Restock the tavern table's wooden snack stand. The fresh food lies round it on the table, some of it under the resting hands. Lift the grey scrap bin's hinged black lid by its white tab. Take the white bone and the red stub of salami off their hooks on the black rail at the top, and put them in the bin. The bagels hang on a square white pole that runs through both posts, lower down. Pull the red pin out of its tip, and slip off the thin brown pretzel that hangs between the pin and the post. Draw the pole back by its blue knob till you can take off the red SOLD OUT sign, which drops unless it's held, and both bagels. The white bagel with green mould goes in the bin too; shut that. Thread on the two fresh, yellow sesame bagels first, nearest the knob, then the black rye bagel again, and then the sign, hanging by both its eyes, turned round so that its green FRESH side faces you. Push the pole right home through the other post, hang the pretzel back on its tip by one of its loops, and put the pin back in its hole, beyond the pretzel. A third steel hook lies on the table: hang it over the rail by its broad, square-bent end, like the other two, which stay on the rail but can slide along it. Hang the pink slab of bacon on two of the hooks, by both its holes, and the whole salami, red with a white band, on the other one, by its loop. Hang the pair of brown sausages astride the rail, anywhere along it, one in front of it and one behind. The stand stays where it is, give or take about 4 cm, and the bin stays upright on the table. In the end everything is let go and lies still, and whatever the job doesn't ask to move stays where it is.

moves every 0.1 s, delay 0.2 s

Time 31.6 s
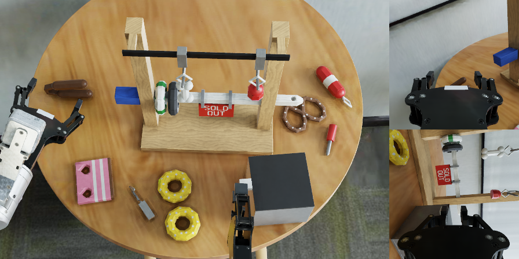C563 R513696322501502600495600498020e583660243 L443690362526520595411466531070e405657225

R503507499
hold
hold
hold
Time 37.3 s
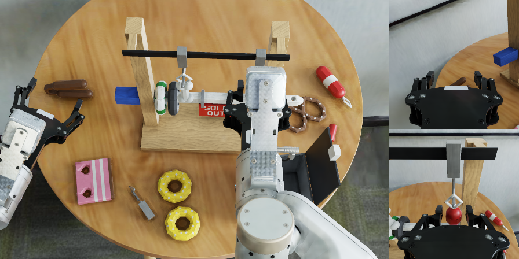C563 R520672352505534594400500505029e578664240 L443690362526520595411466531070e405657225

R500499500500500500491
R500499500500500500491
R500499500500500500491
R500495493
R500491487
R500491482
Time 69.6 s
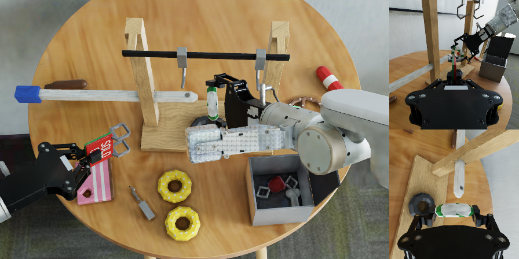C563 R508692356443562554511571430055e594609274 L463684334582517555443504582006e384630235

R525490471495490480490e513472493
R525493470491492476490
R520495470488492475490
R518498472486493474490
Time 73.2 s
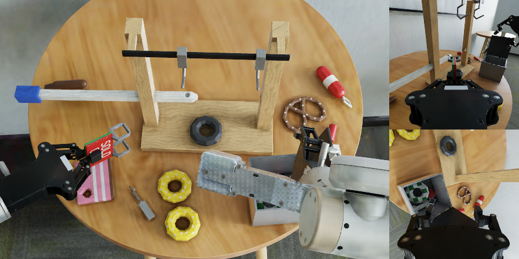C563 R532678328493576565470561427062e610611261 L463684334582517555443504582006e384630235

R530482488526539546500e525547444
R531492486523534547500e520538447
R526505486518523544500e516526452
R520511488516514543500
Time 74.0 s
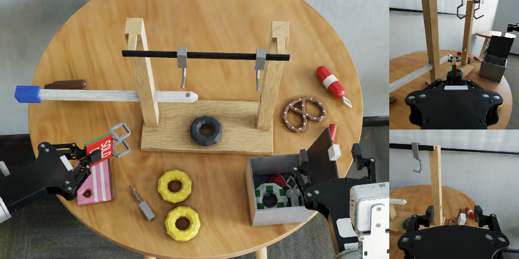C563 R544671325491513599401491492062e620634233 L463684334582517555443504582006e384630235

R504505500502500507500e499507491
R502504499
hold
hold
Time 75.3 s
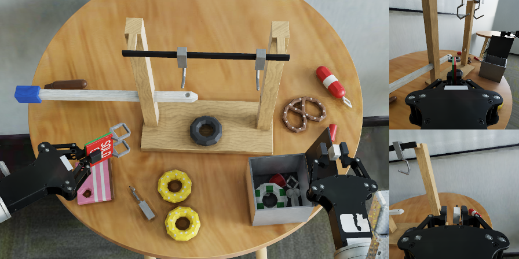C563 R543675330493509599400495493021e615641234 L463684334582517555443504582006e384630235

R459509497504499460500e466529514
R460513498504499459500e462531509
R467523496503501460500
R468527496504500459500
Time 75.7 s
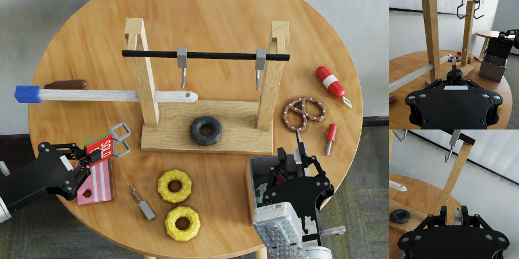C563 R528678330498507600416554494021e604649241 L463684334582517555443504582006e384630235

R473531498504499458500e463521504
R477533499504499458500e464520499
R487538498502501461500
R490536498502500464500
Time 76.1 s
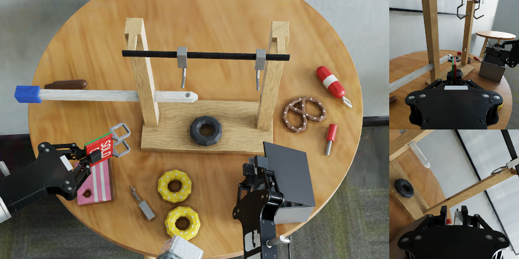C563 R518690329501502600464593499021e589657244 L463684334582517555443504582006e384630235

R495524500503500474500e480508499
R497515501502500483500e487507495
R500510500500501492500
R500504500
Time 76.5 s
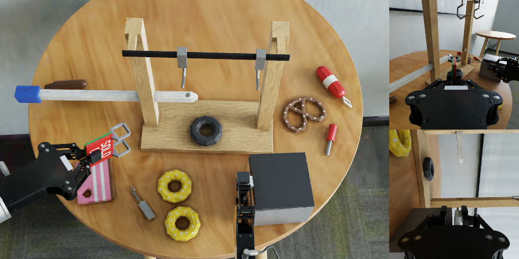C563 R515701329501499600503600501021e581660244 L463684334582517555443504582006e384630235

hold
hold
hold
hold
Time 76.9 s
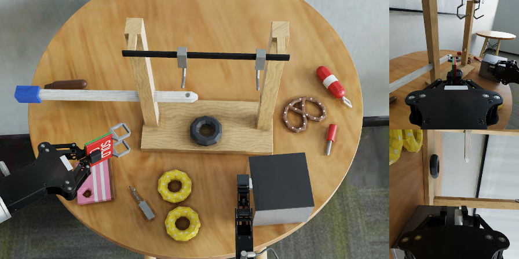C563 R516702329502499600505600501021e580661243 L463684334582517555443504582006e384630235

R500500492500500500519
R500500485500500500519
R498501483496499508513
R495501484494498515500e510506480
R489500486489498527500e511506477
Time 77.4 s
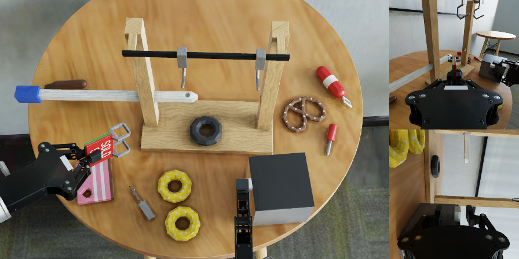C563 R515702324501501600501600499039e581662240 L463684334582517555443504582006e384630235

R485504486482499538500
R481501489480501543500
R479502490479503545500
R478506490479507544500
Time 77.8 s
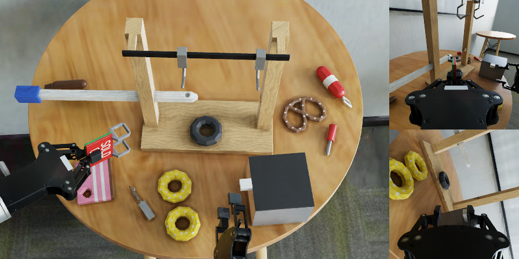C563 R508703319493521597452585478040e584664232 L463684334582517555443504582006e384630235

R478510491477509543500
R477512491477511540500
R480510494479513535500e478512472
R483508495484510525500e480509477
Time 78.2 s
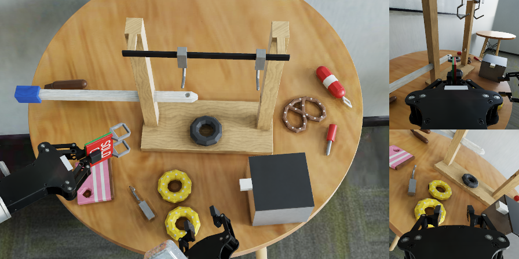C563 R498708315483544588410530468040e582667224 L463684334582517555443504582006e384630235

R490506497489507516500
R496503499495503508500
hold
hold
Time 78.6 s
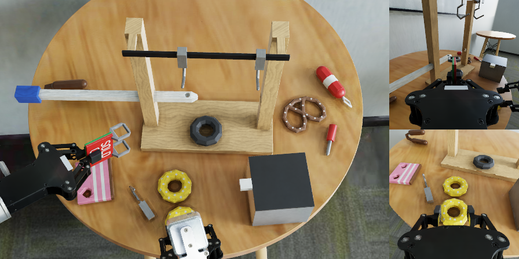C563 R492710313479553582403500475040e576670218 L463684334582517555443504582006e384630235

hold
hold
R501500500500500500531
R500500500500500500531
R500500500500500500520
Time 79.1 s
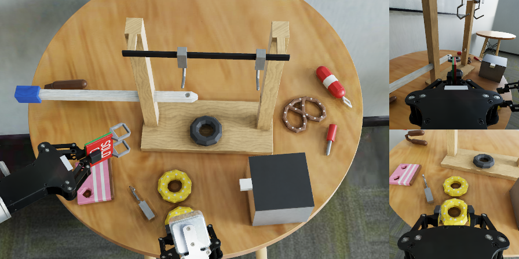C563 R493711313479553582403500475050e576670217 L463684334582517555443504582006e384630235

R500499500500500500505
hold
hold
hold
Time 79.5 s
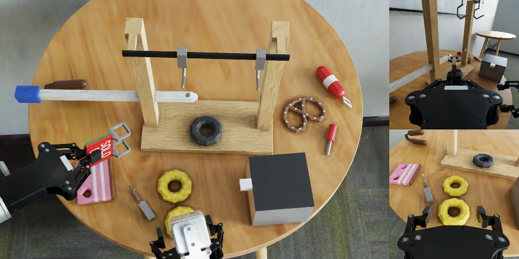C563 R493711313479553582403500475070e576670218 L463684334582517555443504582006e384630235

R499506505
R498512509
R497513511
R497511512
R498506508
R500501504
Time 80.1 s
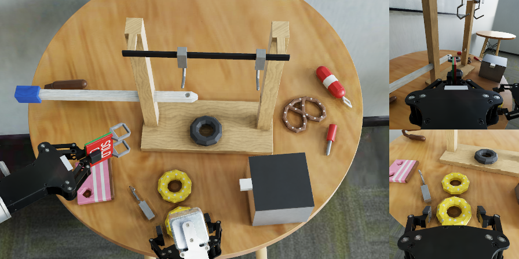C563 R492716316478554582403499475070e574670219 L463684334582517555443504582006e384630235

R499498502
R499498502
R499498502
R499498502
R499498502
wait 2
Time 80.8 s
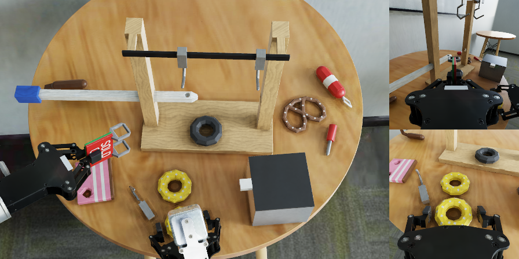C563 R492716317479553582403500475070e574670220 L463684334582517555443504582006e384630235

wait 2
R500500500500500500474
R500500500500500500474
R500500500500500500482
R500500500500500500491
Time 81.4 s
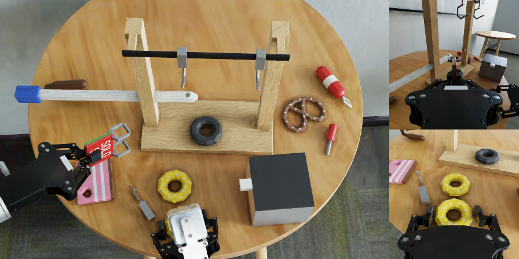C563 R492716317479553582403500475054e574670220 L463684334582517555443504582006e384630235

R500500500500500500491
R500500500500500500491
R500494500
R500487500500501501490
R502479507496505509490
R504476513493509517490
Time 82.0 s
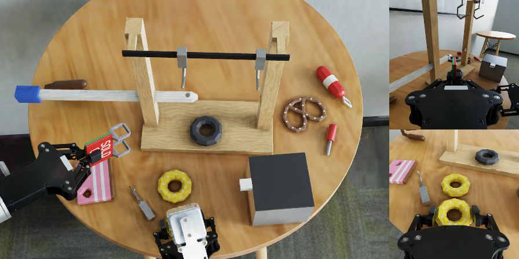C563 R492714318479553582403500475054e573670220 L463684334582517555443504582006e384630235

R506471523490515526490
R507471527486518532490
R511472533485520535490
R514475535484521536490
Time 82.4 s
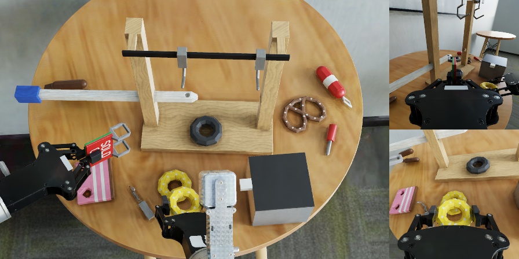C563 R493703325474557578407463496054e569671219 L463684334582517555443504582006e384630235

R515480536482521535490e479499514
R516483538481521534490e483497523
R517485544482520532490
R514489545482520532490
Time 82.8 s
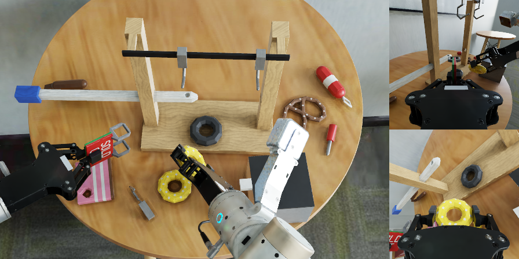C563 R498695339465561571442426535054e559671222 L463684334582517555443504582006e384630235

R511497544483518528490e485490533
R508502542485516525490e495488536
R508504532490511515490
R505503521494507510490
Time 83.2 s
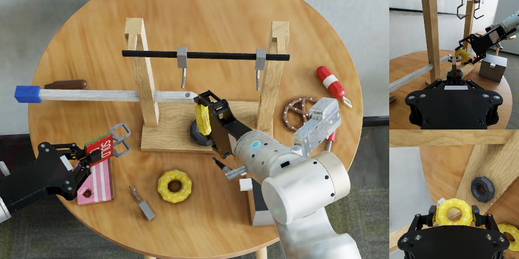C563 R502693356456560567489423563054e552668233 L463684334582517555443504582006e384630235

R500501509497504505490e505497509
R501501503e509499504
hold
hold
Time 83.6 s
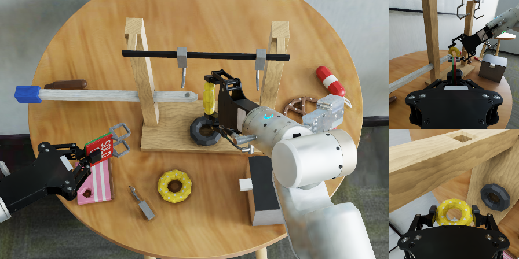C563 R504694362456560566500426567054e552666240 L463684334582517555443504582006e384630235

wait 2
R491501500
R482501501
R474501500e500496509
R472501501e503495512
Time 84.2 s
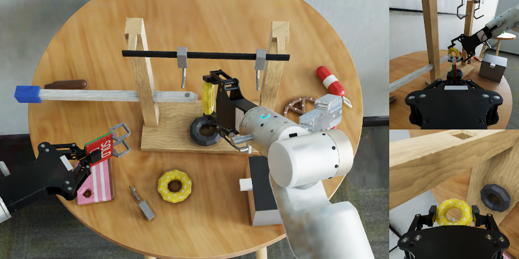C563 R501695362456561567500426567054e552665241 L463684334582517555443504582006e384630235

R473502501
R472501501
R475502500
R479504500e504494512
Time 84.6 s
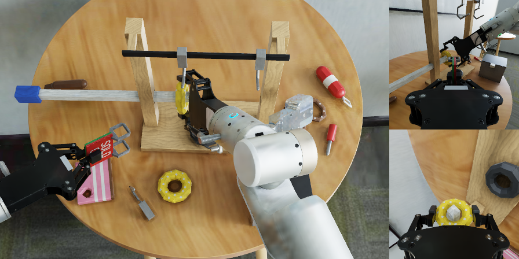C563 R490695363456560567500426567054e551663244 L463684334582517555443504582006e384630235

R489503500e509495511
hold
hold
hold
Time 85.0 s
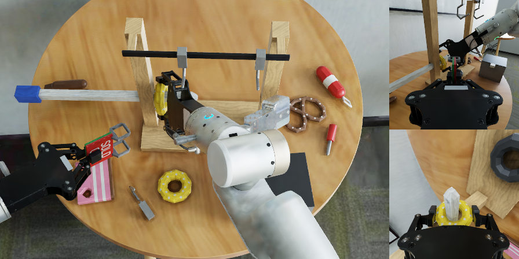C563 R485696363456560566500426567054e551662247 L463684334582517555443504582006e384630235

hold
R500500500500500499518
R500500500500500499518
R500500500500500500513
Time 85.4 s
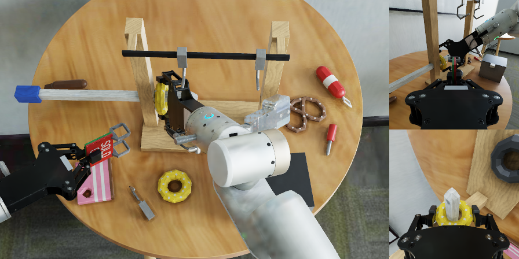C563 R484696363456561566500426567056e551662247 L463684334582517555443504582006e384630235

hold
hold
hold
hold
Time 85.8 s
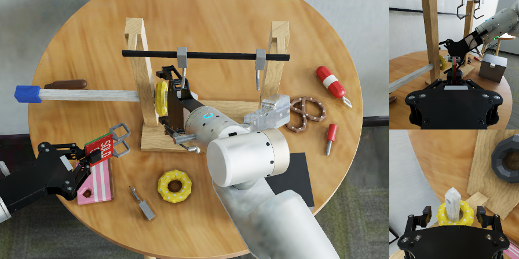C563 R484696363456560567500426567069e552662247 L463684334582517555443504582006e384630235

R505496495 L493500500
R510491491 L486500500
R512491489502499498500 L482500501
R510494488503498496500e528503499 L484501500
R507502480508494486500e535501501 L490501500
R507505477513490475500 L495501500
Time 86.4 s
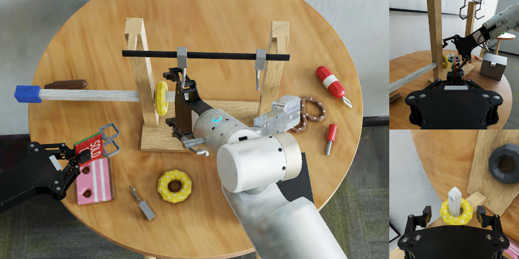C563 R488693359456560567498425567069e557663245 L458684334582517555444505583006e383629235

R501510470514486469500
R499515467515484464500
R497517467513483462500
R495516469511482461500
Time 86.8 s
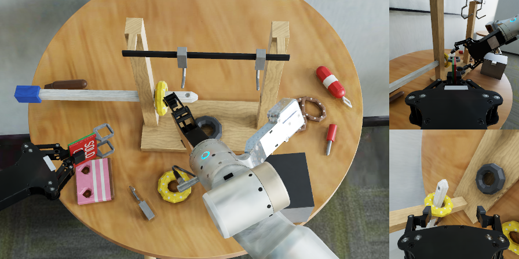C563 R491698348473563573453425547069e567663246 L457684334582517555444504582006e383629235

R494516472509482460500
R494517473507483460500
R493516477504484464500
R493514479502486467500
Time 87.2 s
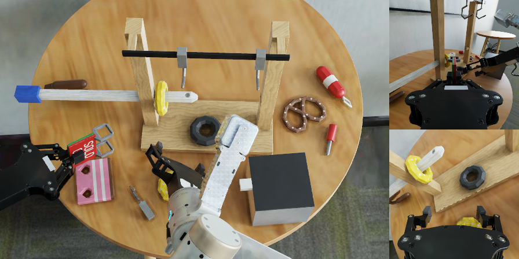C563 R490705336493565576410464522069e568660250 L457684334582517555443504582006e383629234

R496509486502490476500
R495505491501493485500
R499502497500497493500
R498499500
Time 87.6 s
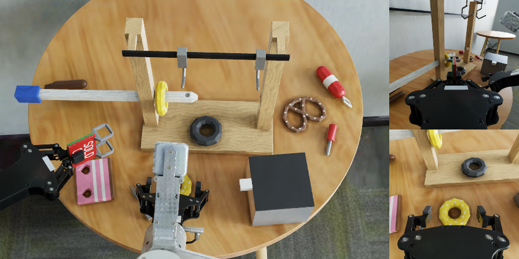C563 R489710330505565576400498507069e563657255 L457684334582517555443504582006e383629234

hold
hold
R500506504
R500513508
R501515510
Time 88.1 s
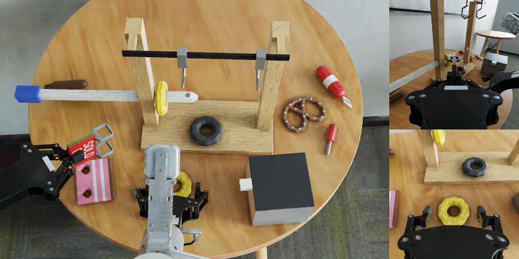C563 R488711330504565576400499506069e562657255 L457684334582517555443504582006e383629234

R501514509
R500507505
R500502501
hold
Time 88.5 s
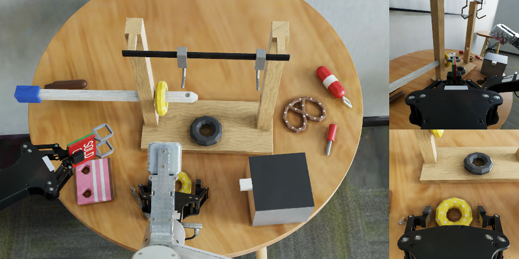C563 R489717333505565576400500507069e560657255 L457684334582517555443504582006e383629234

hold
hold
R500500500501500500474
R500500500501500500474
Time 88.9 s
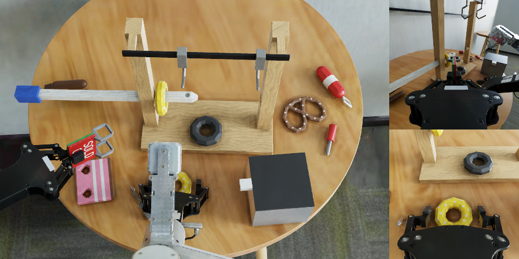C563 R489716333505565576400500506069e560657255 L457684334582517555443504582006e383629234

R500501500500500500482
R500501500500500500491
R500501499500500500491
R500501499500500500491
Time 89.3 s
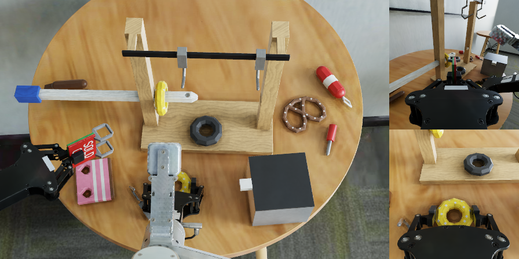C563 R488716334505564577400500506054e561657255 L457684334582517555443504582006e383629234

R501494500
R501487500499500502490
R505477507502502513490
R511471514505503522490
R519471519504503531490
R521470521503503539490
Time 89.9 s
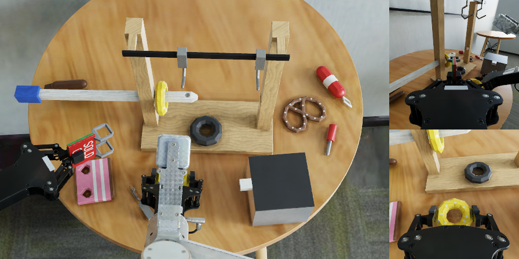C563 R489707336495561579402482507054e568657253 L457684334582517555443504582006e383629234

R526469525501504542490e545507468
R526472525498503542490e534507467
R526478527493503543490
R525483530490503544490
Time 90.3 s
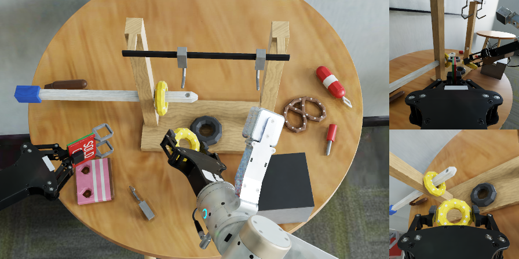C563 R495694346462546581431428508054e584659245 L457684334582517555443504582006e383629234

R522496533488505538490
R516509532487506532490
R506513523489505523490
R504515517491504514490
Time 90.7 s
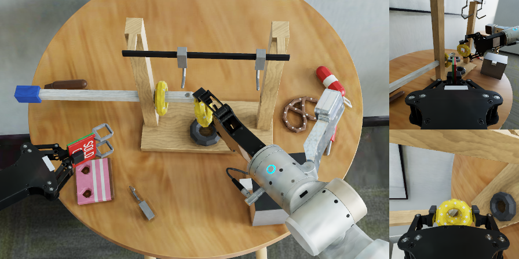C563 R502690358443529577483404523054e585661240 L457684334582517555443504582006e383629234

R502507510495502507490
R502501505
R500498501
hold
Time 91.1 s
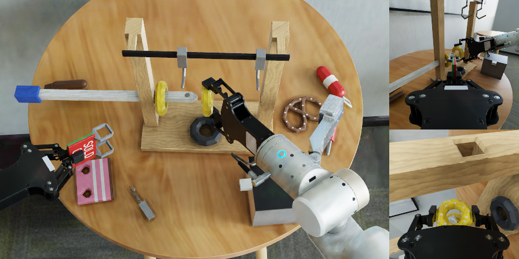C563 R503694362442528577495405532054e580662242 L457684334582517555443504582006e383629234

hold
R493499501
R487500501
R481501501
R479501501
R477500501
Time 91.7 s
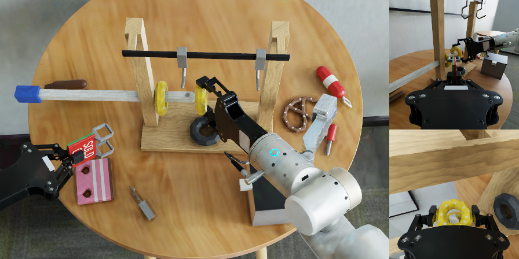C563 R499695362443528577496405532054e578662243 L457684334582517555443504582006e383629234

R477501501
R481502501
R486504501
R493503501
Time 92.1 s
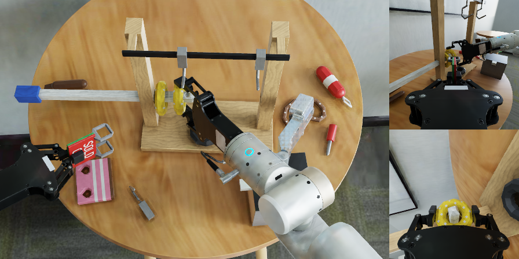C563 R490695363442528577496405532054e572662245 L457684334582517555443504582006e383629234

R498501500
hold
hold
R500500500501500500518
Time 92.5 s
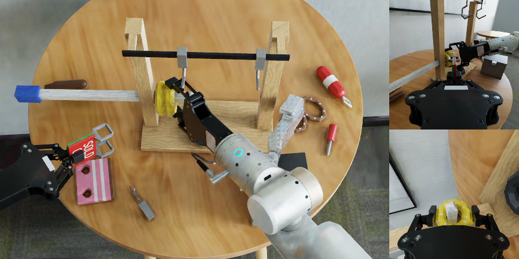C563 R488696363442528577496405532054e570662246 L457684334582517555443504582006e383629234

R500500500501500500518
R500501500500500500513
hold
hold
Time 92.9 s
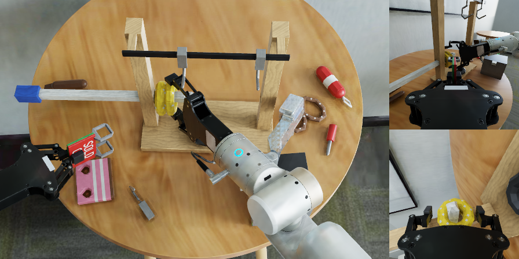C563 R488695363442527577496405531069e571662246 L457684334582517555443504582006e383629234

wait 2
R507497494
R514494488
R517496486502501495500
R515499487504501490500
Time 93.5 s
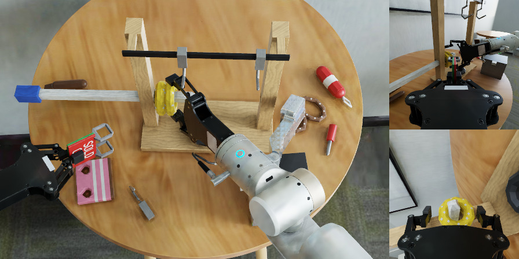C563 R491694361442527577496405531069e573662244 L457684334582517555443504582006e383629234

R511499486510500477500
R512501485515499465500
R509501484515497459500
R509502486514497454500
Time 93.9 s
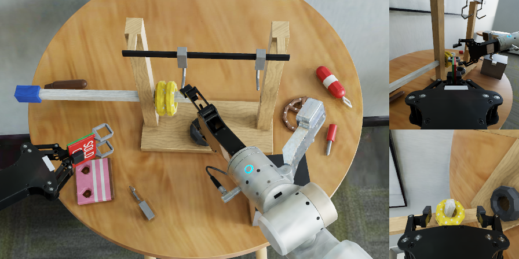C563 R497695356454535582464409519069e580661243 L457684334582517555443504582006e383629234

R506506491512495453500
R503511494509494453500
R502519500504494454500e480490525
R497523503501494458500e470492523
